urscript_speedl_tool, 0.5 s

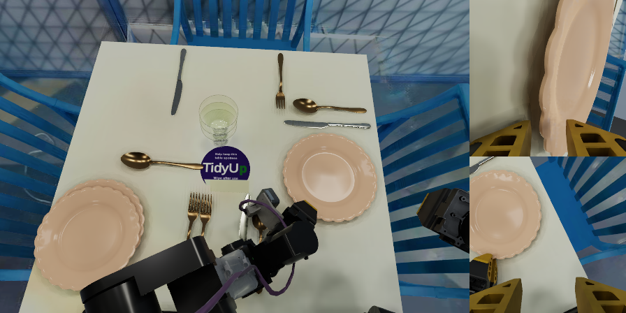R 316 446 90, 14 91 40, 88 7 -47, 35. L 158 673 144, 56 55 62, 36 -84 41, 21. Camera 698, 0 92 38, 100 0 0

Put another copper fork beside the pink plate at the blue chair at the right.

speedl(in_tool([0.000, 0.000, 0.000, 0.00, 0.00, 0.00]), a=5) # right
rq_move(159) # right
speedl(in_tool([0.015, -0.049, -0.079, 0.43, 0.05, 0.06]), a=5) # left
rq_move(184) # left
